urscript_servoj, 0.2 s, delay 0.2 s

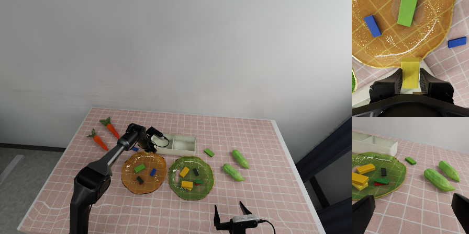R joints 5 0 2 3 19 -13, 179 -274 133, 95 10 -30, 16 -97 17, 100. L joints -19 121 -106 -4 66 16, 450 119 106, 20 -11 -97, 57 82 2, 28. Camera -41 -44 903, 68 3 -73, 7 -100 3
servoj([0.0871, -0.0078, 0.0303, 0.0456, 0.3250, -0.2299]) # right
rq_move(0) # right
servoj([-0.3262, 2.1093, -1.8541, -0.0662, 1.1435, 0.2856]) # left
rq_move(184) # left

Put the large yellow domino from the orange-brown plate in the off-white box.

servoj([-0.3758, 2.2931, -2.1793, 0.0330, 1.1685, -0.1361]) # left
rq_move(209) # left
